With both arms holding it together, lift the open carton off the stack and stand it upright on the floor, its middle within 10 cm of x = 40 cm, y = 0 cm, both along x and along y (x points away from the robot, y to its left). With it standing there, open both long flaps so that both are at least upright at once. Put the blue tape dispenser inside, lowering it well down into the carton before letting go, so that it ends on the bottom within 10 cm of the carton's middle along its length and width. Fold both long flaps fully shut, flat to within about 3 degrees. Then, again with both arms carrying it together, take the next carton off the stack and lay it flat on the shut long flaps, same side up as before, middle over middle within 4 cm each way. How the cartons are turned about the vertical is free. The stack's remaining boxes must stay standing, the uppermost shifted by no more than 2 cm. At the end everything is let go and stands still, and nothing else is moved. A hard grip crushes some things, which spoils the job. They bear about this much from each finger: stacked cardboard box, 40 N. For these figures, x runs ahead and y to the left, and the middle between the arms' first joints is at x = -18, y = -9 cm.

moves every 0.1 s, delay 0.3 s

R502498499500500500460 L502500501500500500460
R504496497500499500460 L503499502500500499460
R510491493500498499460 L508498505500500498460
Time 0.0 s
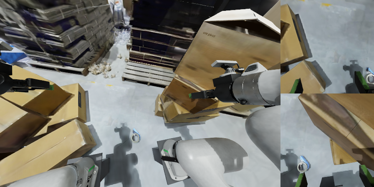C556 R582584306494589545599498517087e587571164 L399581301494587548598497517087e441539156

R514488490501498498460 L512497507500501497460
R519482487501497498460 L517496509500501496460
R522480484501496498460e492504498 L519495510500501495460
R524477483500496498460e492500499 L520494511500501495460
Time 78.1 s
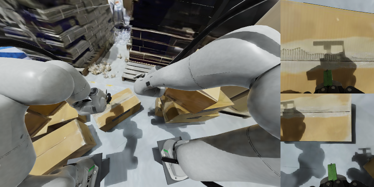C556 R512654351474595515570508571000e566516264 L433700346503597525564479574000e430545281

R506474484 L509494502
R506479486501498502500 L508495502502500498500
R507477486501498503500 L510494503
R509466482502497504500 L514492504502500498500
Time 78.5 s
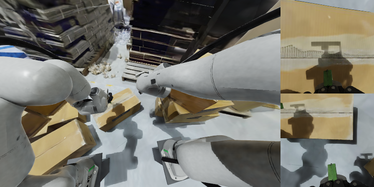C556 R515642345469594517567509574000e569512248 L438698347505596527564476573000e430543280

R506475484501498502500 L509494502
R506480486501499502500 L509495502502500498500
R507476486501498503500 L510494503
R509466481502497504500 L513492504502501497500
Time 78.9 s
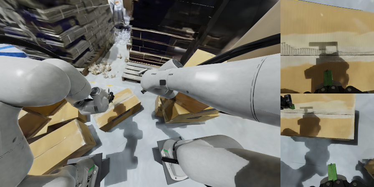C556 R517632340466592518565509576000e573512235 L442695349507595529564473572000e430542279

R506476484501498503500 L509494503
R507481486500498502500e504510468 L508495502502500498500
R509478486500498502500e504513466 L511494503502500498500
R511467482502498503500 L517491504503501498500
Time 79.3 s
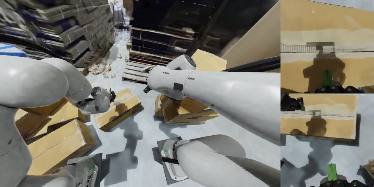C556 R519622335461590519562510578000e577515220 L446693350510594531564470571000e430541279

R513469479502498503500 L515490505502501498500
R517476480 L514490505503500498500
R515481485500499501500 L513493503502500498500
R517482484501499501500 L514492504502500497500
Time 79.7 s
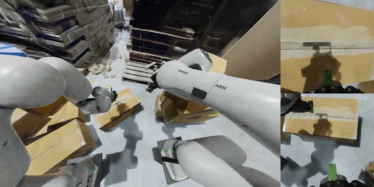C556 R522611330458588520560511580000e579520206 L451690351512593534564466569000e430540278

R522483483 L517490505502501497500
R518487487 L513491505502501498500
R520490487 L513492504502500498500
R525494487 L516490505503500497500
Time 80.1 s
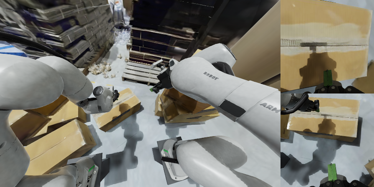C556 R528603324456587520558511580000e582527194 L457687352516592536563462568000e430539277

R533490483 L522487507504501496500
R532489481 L520487507503501496500
R531491483 L519487507503501496500
R532491484 L520487507503501496500
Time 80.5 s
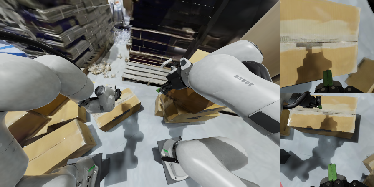C556 R538598319455587520558511580000e582534186 L464683354519590540562458566000e430538276

R531491483 L521487507502501496500
R531491483499499500500 L520487508502501496500
R531491484e490510492 L520487508502502496500
R531490484 L519487507502502496500
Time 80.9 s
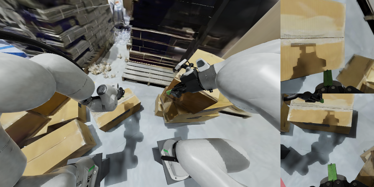C556 R550593313455587520559511580000e580542178 L473677357525587543561452563000e430538275

R531490483 L519487508502501496500
R530491483 L520487508502501495500
R530490484 L521488507501501495500
R531491484 L520488508501502495500
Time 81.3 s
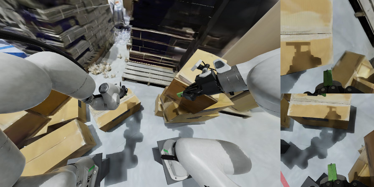C556 R563589307455587520558512580000e577546175 L481672359530584545560447560000e429537275

R531490483 L519488509502502496500
R530491483 L521487508502501495500
R530491483499499499500 L520487508502501495500
R530491484 L520487509502502495500
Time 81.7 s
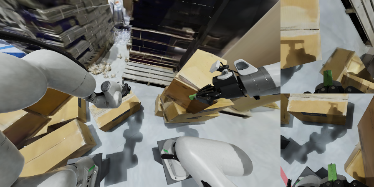C556 R577585300455587520558512580000e574548174 L490666362537581546558441557000e428537275

R530490484 L519488509502501496500
R531490484 L521488508502501496500
R530491484 L522487508502501496500
R530491484 L520487509502501495500
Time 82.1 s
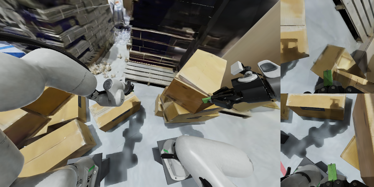C556 R590580295456588519558512580000e574548174 L498661365543577547555437554000e427538276

R530491484 L519488509502502495500
R530491484 L519487509502502495500
R530491484 L520486509502501495500
R530491485e514496503 L521486508502501495500
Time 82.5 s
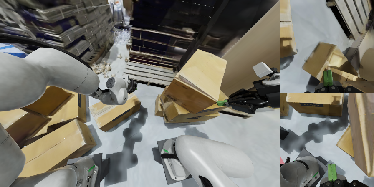C556 R601577289456588519558512580000e575546175 L506656367547574548553433552000e427539277

R529491486e515497503 L521487508502502495500
R530493491 L522486510502502495500
R533495494500500500500 L525483512502502494500
R524498497 L520486509502501496500
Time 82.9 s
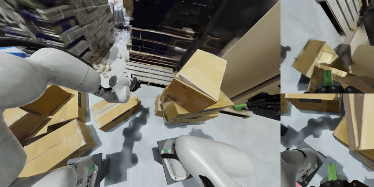C556 R613573283456588519558511580000e578544177 L515651370553570548550428548000e427541279

R519502505501500499500 L520486509502501496500
R518507514502499499500 L523484509502501495500
R521509517503500499500 L527482511502502494500
R518510519503500500500 L527483512502502495500
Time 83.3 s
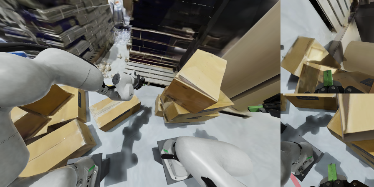C556 R625571282457588520559510580000e584541180 L524644373559565549547424545000e427544281

R516510520504500499500 L526482513502502495500
R516513523504500499500e518498506 L530479513502503495500
R510510517e515499504 L520487509501502496500
R509509516502500500500 L518487510502501496500
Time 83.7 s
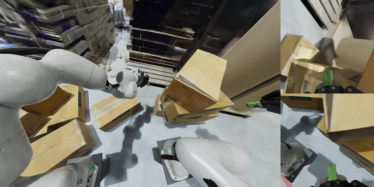C556 R633574289458588524560506580000e588538182 L534638376564559549543420542000e429547283

R512510518503500500500 L522484510502502495500
R511509517 L522484509502502496500
R510510518502499500500 L521486511502502496500
R513509519503500499500 L522484512502501496500
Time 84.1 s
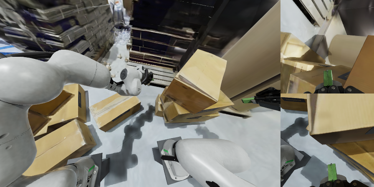C556 R638578297459587528560502580000e593537185 L544631379569555548539417539000e431550285

R511510516 L521485510501501496500
R510510517502500500500 L521486510501502496500
R512509519504500499500 L521484512502502495500
R511509516503500500500 L519485511502502496500
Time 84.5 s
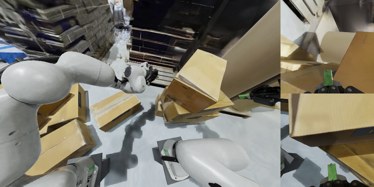C556 R643582305460586531560499580000e598535189 L554625382573549547536414535000e434554287

R509510518502500500500 L521486510502501496500
R512509520503500499500 L523483511502502496500
R511509518503500500500 L520485511501502496500
R509509517503499501500 L520486512501501496500
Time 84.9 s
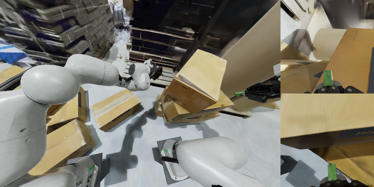C556 R648585313462586535561495579000e603533193 L563619385577544546532411532000e438559289

R512508519504500500500 L522483512502501495500
R510509517 L521484510502502496500
R510511520502500500500 L521486511502502496500
R513510523503499500500 L521484513502502496500
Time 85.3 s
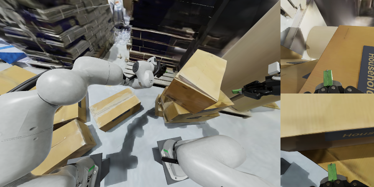C556 R653588320463585538561491579000e606531197 L571613388580540544528409530000e442563290

R517514528505500500500e523502516 L529478514502502494500
R517515529504500500500e524504516 L526483513502501495500
R516514526504500499500 L518487511502501496500
R514512523503500499500 L511490510501501497500
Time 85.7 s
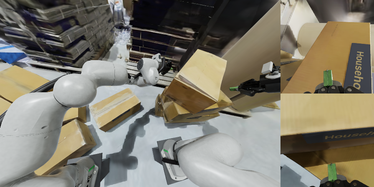C556 R659592329464583542562487578000e612530203 L581606391584534542524407526000e449569291

R509508516 L506492508
R507507511502500500500 L504496506
R506506510 L502497504
R505508511502499501500 L500498505500500499500
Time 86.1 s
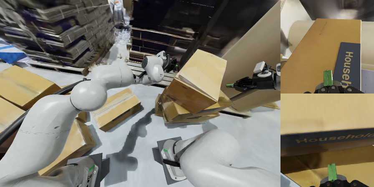C556 R665598340466582547562482576000e620531209 L590601394586529541520405524000e457575290

R503505509 L499499505
R503504507501500501500 L499500504
R502504505 L498500504
R502505506501500500500 L498499503
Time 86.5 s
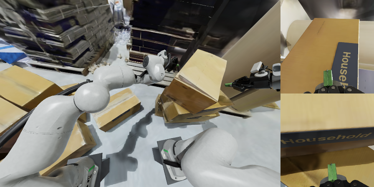C556 R668599343466581548562480576000e623532212 L591600395587528541520405524000e459576289

R502504506 L497500504
R501503503 L497500503
R500504503501499501500 L498500502
R500504503
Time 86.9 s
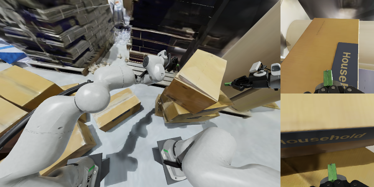C556 R670600346467580549562479576000e624532214 L591600395587528541520405524000e459576289

R500503503
R499501501
R498501500
R497502500
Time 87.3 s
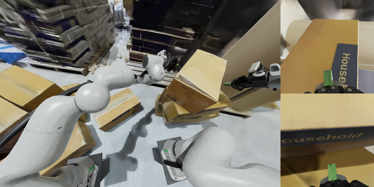C556 R671601347467580550562479576000e625533215 L591600395587528541519405524000e459577289

R497502500
R497502500
R498501500
hold
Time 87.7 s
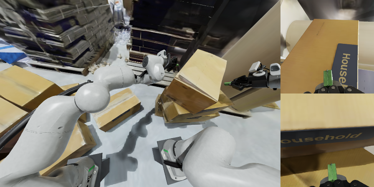C556 R671601347467580550562478576000e626533215 L591600396587528541519405524000e459577289

hold
hold
R497500501 L502500499
R495500502 L505500497
